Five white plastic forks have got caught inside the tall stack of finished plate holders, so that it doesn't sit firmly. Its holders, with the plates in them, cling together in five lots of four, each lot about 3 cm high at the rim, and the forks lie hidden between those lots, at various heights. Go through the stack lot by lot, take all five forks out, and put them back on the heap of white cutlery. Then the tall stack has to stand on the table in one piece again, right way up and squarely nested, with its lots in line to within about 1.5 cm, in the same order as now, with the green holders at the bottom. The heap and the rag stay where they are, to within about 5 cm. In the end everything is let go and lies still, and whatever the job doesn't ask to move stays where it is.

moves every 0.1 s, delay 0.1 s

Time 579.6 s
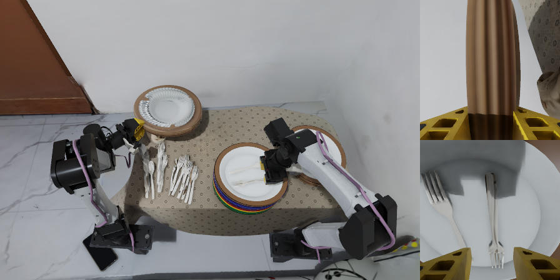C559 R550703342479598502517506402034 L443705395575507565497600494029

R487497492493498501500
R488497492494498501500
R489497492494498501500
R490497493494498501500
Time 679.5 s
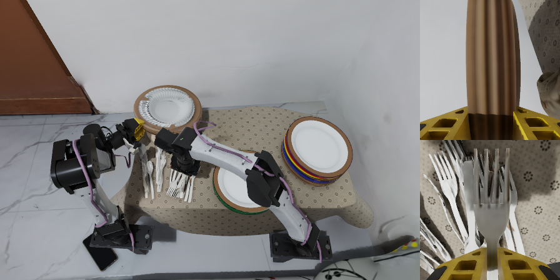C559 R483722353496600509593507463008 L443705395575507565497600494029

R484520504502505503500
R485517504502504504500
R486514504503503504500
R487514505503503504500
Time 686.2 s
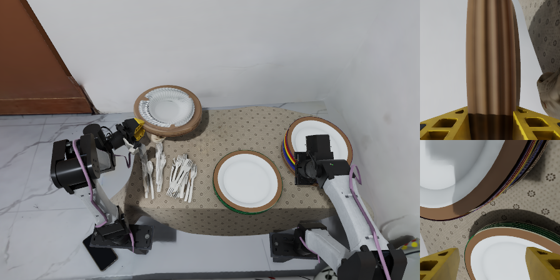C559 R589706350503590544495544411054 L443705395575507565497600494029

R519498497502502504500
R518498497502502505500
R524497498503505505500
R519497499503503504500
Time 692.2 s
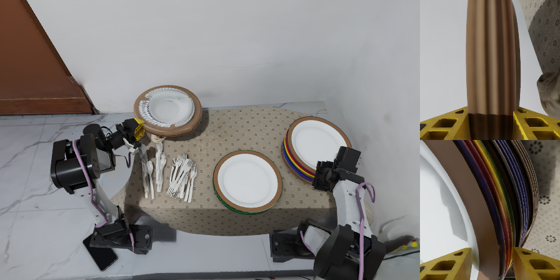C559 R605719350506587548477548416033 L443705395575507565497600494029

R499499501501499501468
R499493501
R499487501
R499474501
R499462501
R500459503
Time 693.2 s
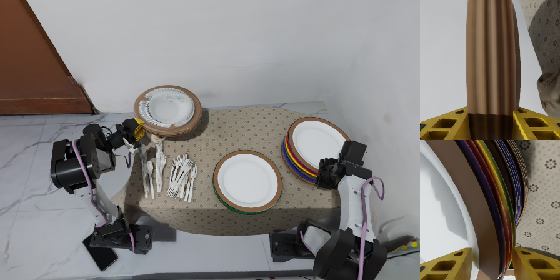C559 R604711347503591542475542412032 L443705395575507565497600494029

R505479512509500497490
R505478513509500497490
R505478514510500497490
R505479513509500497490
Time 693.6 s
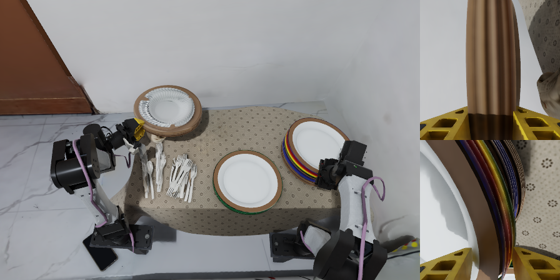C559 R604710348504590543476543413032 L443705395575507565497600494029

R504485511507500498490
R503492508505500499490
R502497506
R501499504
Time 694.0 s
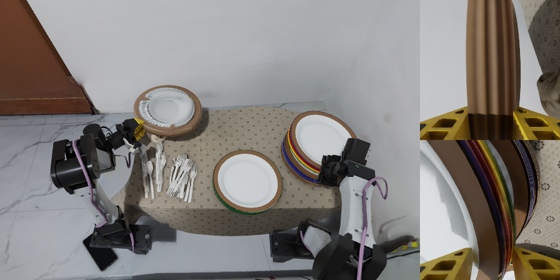C559 R605706350506588548477548415032 L443705395575507565497600494029

R500500502
hold
hold
hold
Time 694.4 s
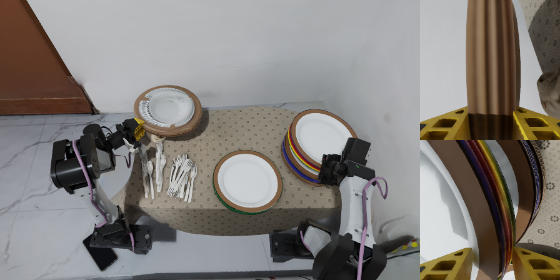C559 R605706351506587549477549416032 L443705395575507565497600494029

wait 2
R495501498499497500490
R489501496499495500490
R477501493499489500490
R466502489499483500490
R457505483498479500490
R453510477496477500490
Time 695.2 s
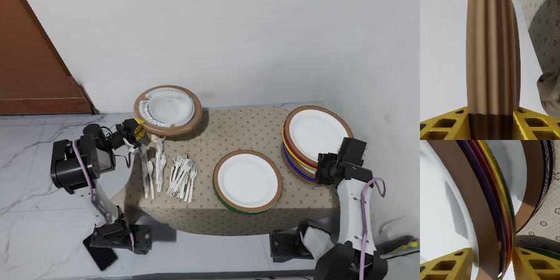C559 R595703351499584554492554416032 L443705395575507565497600494029

R465512478494482501490
R466512476493482501490
R465512475494480500490
R472512478494484499490
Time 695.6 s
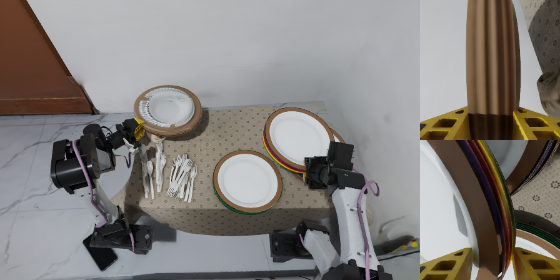C559 R584704347488584552510553416032 L443705395575507565497600494029

R472511474494482499490
R472512472494481499490
R469513466494477499490
R465513462494474499490
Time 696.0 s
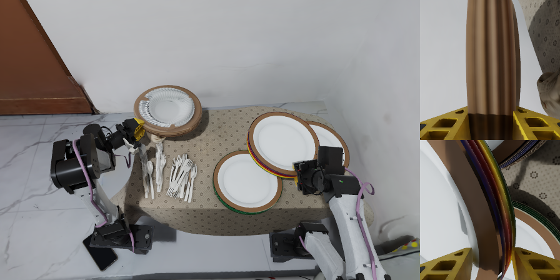C559 R576704342480584550525553419032 L443705395575507565497600494029

R467515460494474499490
R469519460494474499490
R475528461493475498490
R481534463493478498490
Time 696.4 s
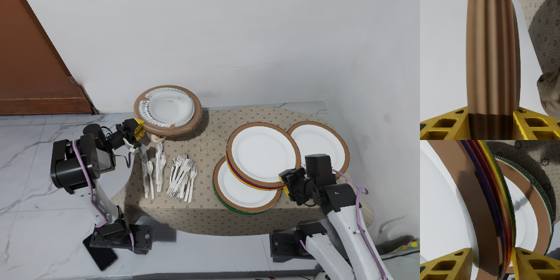C559 R565706333467584543546554430032 L443705395575507565497600494029

R489529472494484498490
R495529480495491498490
R497526488496495499490
R497527491497497499490
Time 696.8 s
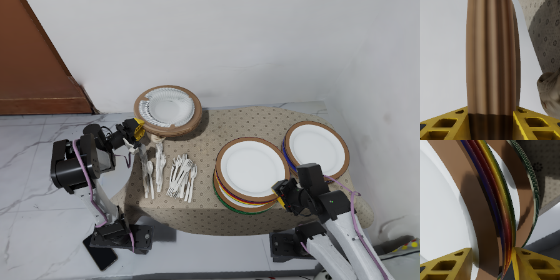C559 R562714327464586536555551434032 L443705395575507565497600494029

R498523494497498499490
R498518497
R499515499
R500515498
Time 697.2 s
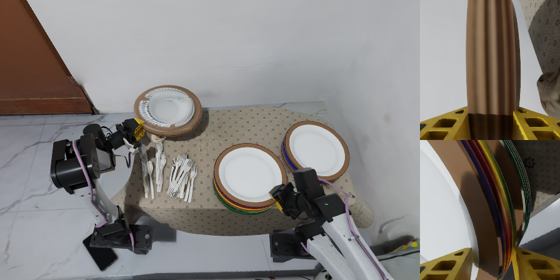C559 R562720327463587534557550434032 L443705395575507565497600494029

R500513497
R500514497
R500514497
R500515497
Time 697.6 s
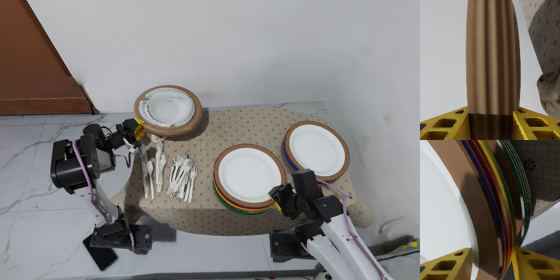C559 R562722327463586535557550435032 L443705395575507565497600494029

R501513496
R500510496
R500507497
R501506497
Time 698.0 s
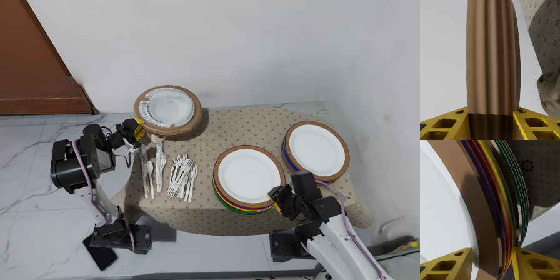C559 R561723327463586535557551435032 L443705395575507565497600494029

R501507496
R501507496
R501507496
R501505497
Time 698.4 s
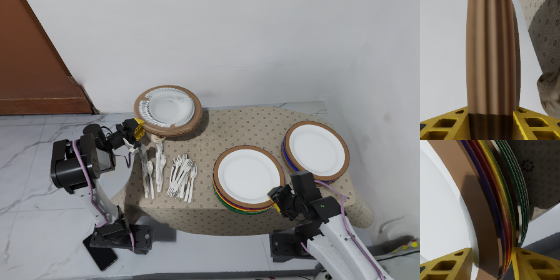C559 R562724326463587534557550435032 L443705395575507565497600494029

R501502498
hold
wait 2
R500501499500500500523
R500501499500500500523
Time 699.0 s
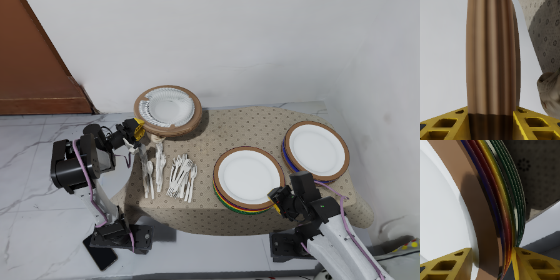C559 R561724327463586535557551435043 L443705395575507565497600494029

R500501499499500500521
R503505494496500499500
R504507491494500498500
R504507491495500498500
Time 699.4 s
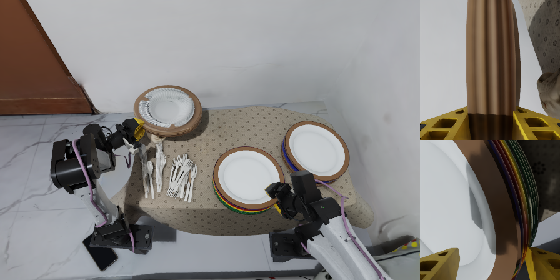C559 R561723328461584537556553437054 L443705395575507565497600494029

R504506492495500498500
R504494493496500498500
R505481493
R511464499500503499500
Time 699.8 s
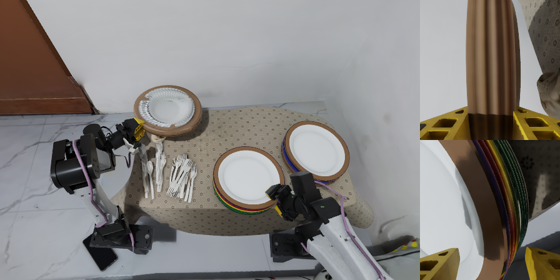C559 R562721326463587534556550434054 L443705395575507565497600494029

R517455504501506500500
R526468508500512499500
R531485510498516499500
R533499511497518498500
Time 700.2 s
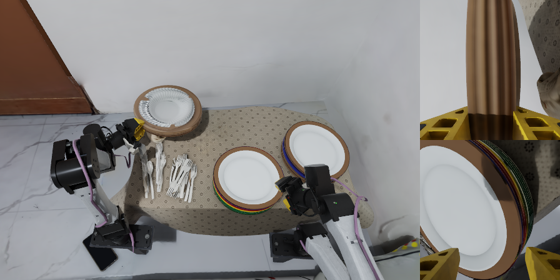C559 R571712330470586541542550425054 L443705395575507565497600494029

R533500515498519499500
R533496520500520499500
R534493524502521499500
R536491528504521498500
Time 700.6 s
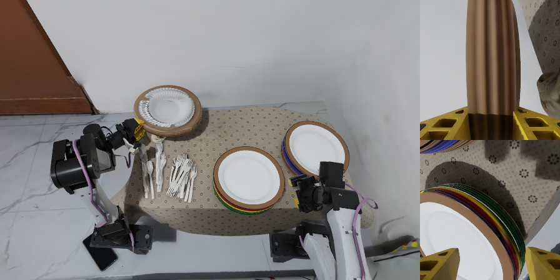C559 R582713333480589541522545414054 L443705395575507565497600494029

R538491531505523497500
R540491532505524496500
R539491531505524496500
R531490525506519496500
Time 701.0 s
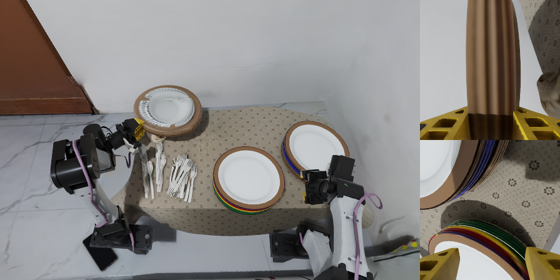C559 R591714339489589543505544410054 L443705395575507565497600494029

R528489522506517496500
R526490520505515496500
R526490519505515496500
R523490517504513496500
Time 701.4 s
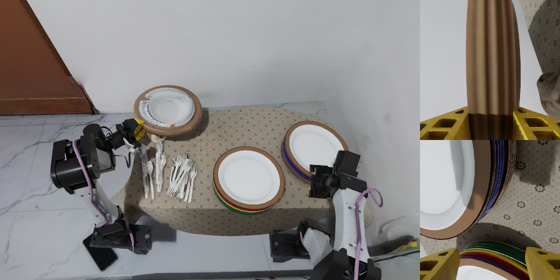C559 R597714343495589544492544411054 L443705395575507565497600494029

R520491515504511496500
R519490514504510496500
R518491513504509496500
R517491512504509496500
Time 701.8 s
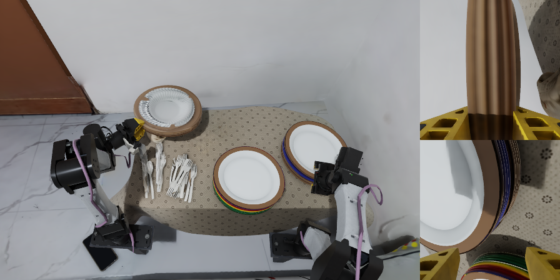C559 R600714345500589545485544412054 L443705395575507565497600494029

R517491512504509496500
R516491511504508496500
R514491509503506497500
R511491508503504497500
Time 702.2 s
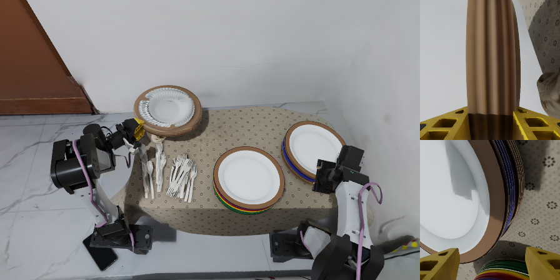C559 R603713346503589545480544413054 L443705395575507565497600494029

R509491507503503497500
R508492506503503497500
R508492506503503496500
R507493505503502497500
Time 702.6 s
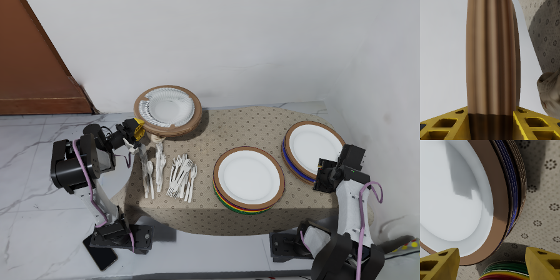C559 R604713347504589545479545413054 L443705395575507565497600494029

R505495504502501498500
R502497502
hold
hold
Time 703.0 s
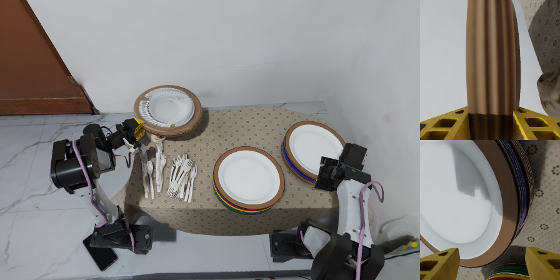C559 R605711348506588547479547414054 L443705395575507565497600494029

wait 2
R499509502501500500500
R499517504501501500500
R499525504
R498530502
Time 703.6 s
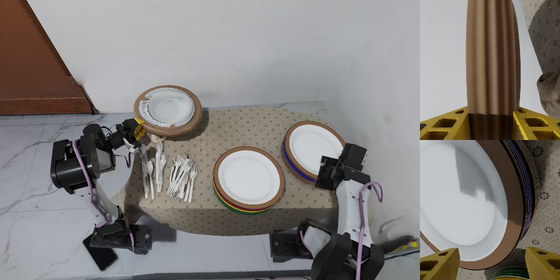C559 R606715349508587548478549415054 L443705395575507565497600494029

R497527502499501500500
R498522503
R498517502
R499516500
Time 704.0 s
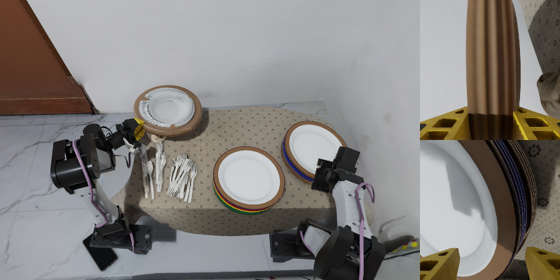C559 R606720351509587549477549416054 L443705395575507565497600494029

R498516499
R497517497
R496518497
R496517496
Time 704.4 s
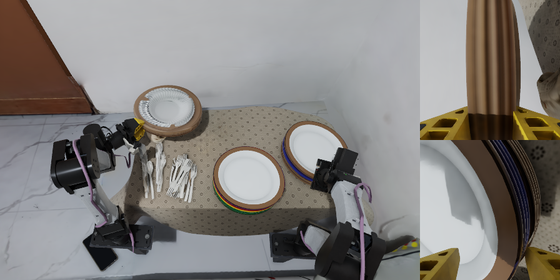C559 R606722351509587549477550416054 L443705395575507565497600494029

R496514496
R497511496
R497510496
R496510495
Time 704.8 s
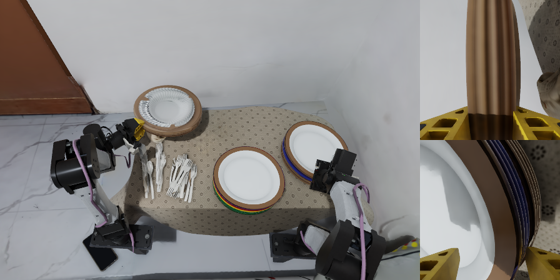C559 R606723352509586550477550417054 L443705395575507565497600494029

R496510494497500501500
R496510494497500502500
R496509494497500501500
R498506496
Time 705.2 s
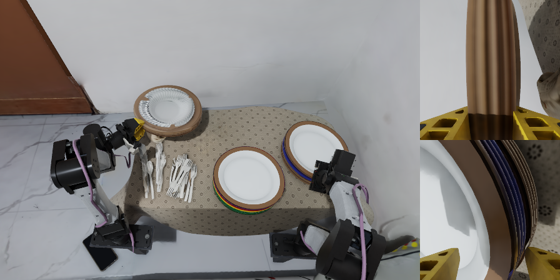C559 R605725350509587548477548416054 L443705395575507565497600494029

R498503498
hold
hold
R500500500500500500460
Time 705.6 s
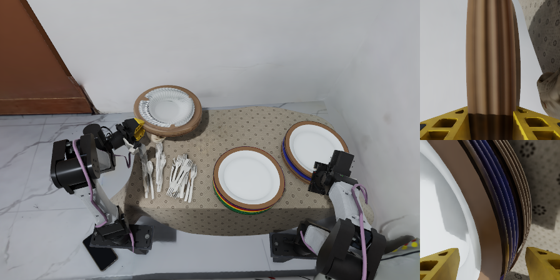C559 R605725350508588547477548415045 L443705395575507565497600494029

R500500500500500500460
R500500500500500500464
R501499501501500500468
R501499501501500500468
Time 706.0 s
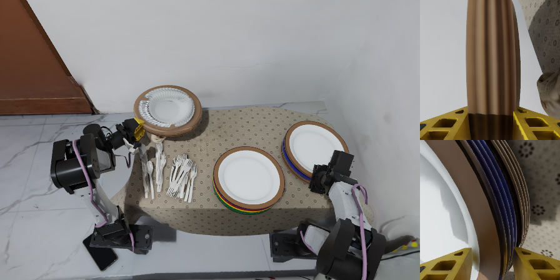C559 R605726350508588547477548415032 L443705395575507565497600494029

R500499501501500500468
R500489501
R500479501
R500459501
R501441502
R502437505503500499490
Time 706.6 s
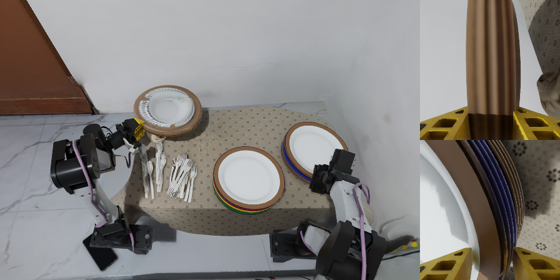C559 R604720348507590543476543413032 L443705395575507565497600494029

R503440508506500499490
R502459506505500499490
R500474503504499499490
R500482504505499499490
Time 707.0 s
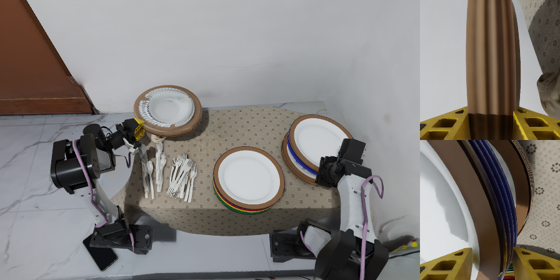C559 R605710348507590542475542413032 L443705395575507565497600494029

R502481507507500498490
R503479511509500498490
R503478513509500498490
R504480512509500498490
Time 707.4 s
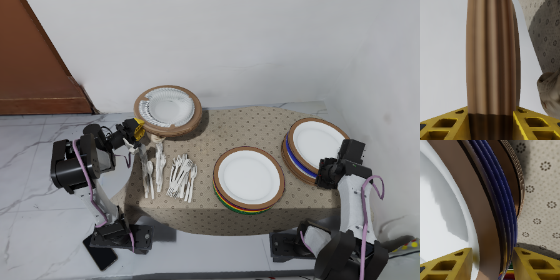C559 R604709347507591542475542413032 L443705395575507565497600494029

R503484511507499498490
R501491507505499499490
R501496505
R500498504
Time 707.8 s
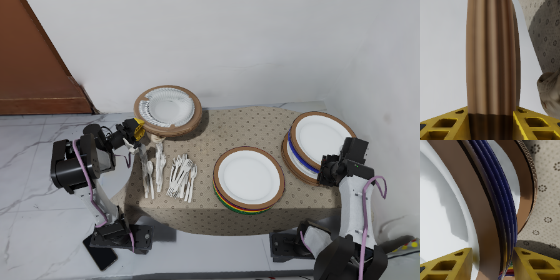C559 R605706349508589546476546415032 L443705395575507565497600494029

R500498504
R501499503
R500499502
hold
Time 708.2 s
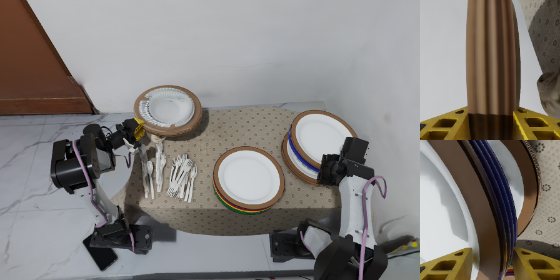C559 R605705350508588547476548415032 L443705395575507565497600494029

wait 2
R495500498500497500490
R490500497500495500490
R478501493500489500490
R467502490499484500490
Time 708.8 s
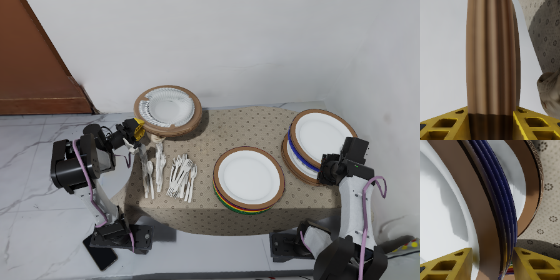C559 R604704350508587549479550416032 L443705395575507565497600494029

R457505484498478501490
R453511477495476502490
R465516476493482502490
R467518473492482502490
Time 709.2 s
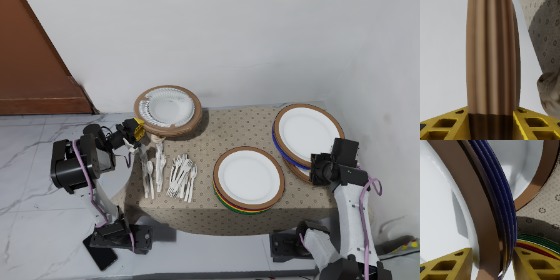C559 R591701349496584554499554416032 L443705395575507565497600494029

R466517471492480501490
R463517467493477501490
R461516464493474501490
R464516462493474501490
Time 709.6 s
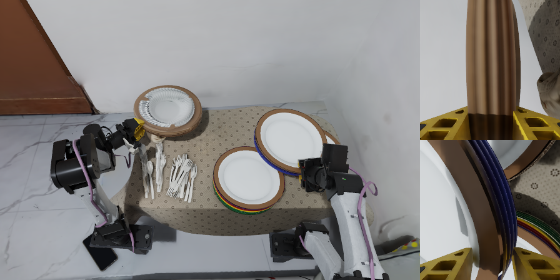C559 R580702344485584552517554418032 L443705395575507565497600494029

R466517460492473500490
R467517459492473500490
R468518457492473500490
R472520459492474500490
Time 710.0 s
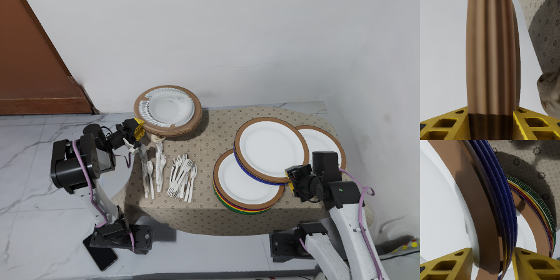C559 R569702336472584546540554426032 L443705395575507565497600494029

R475521461492475500490
R484528469491483499490
R490533476492489499490
R495534482492495499490
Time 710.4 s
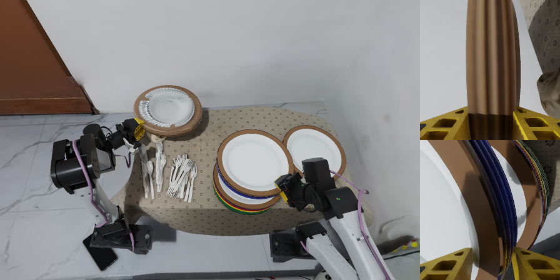C559 R562706328463585538554553434032 L443705395575507565497600494029

R497527488494497500490
R497521494496498500490
R498518497
R498519496
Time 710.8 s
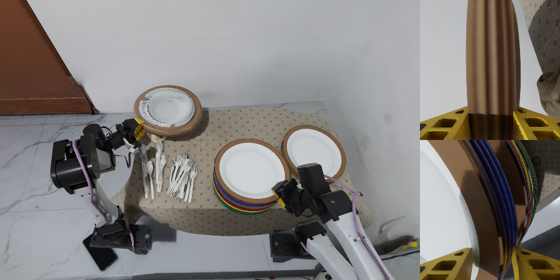C559 R562711327463586535556551434032 L443705395575507565497600494029

R499518495497499500490
R499517494497499500490
R499517494497499500490
R499519494496499500490
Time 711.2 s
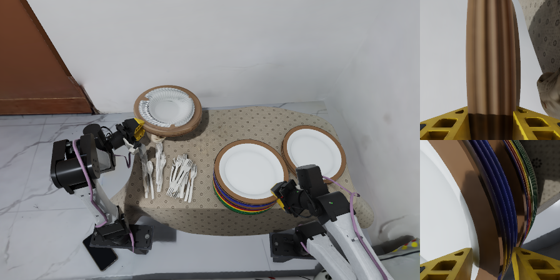C559 R562714327463586536556552435032 L443705395575507565497600494029

R499517494496500500490
R499514494496500500490
R499511494496500500490
R500511494496500500490
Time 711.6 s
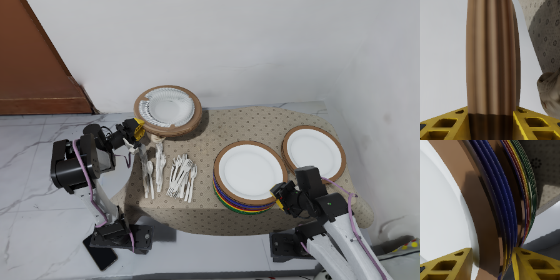C559 R562715327462585536556552435032 L443705395575507565497600494029

R500511494496500500490
R500510494496500500490
R500506495497500500490
R499502497
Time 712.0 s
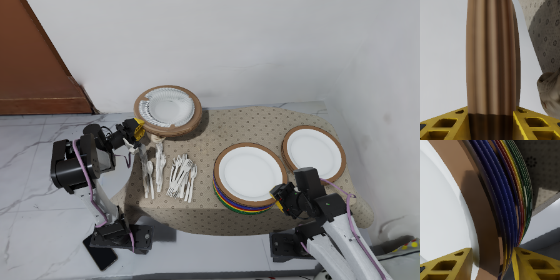C559 R562718326463586534556550434032 L443705395575507565497600494029

R499501498
R500501498
hold
hold
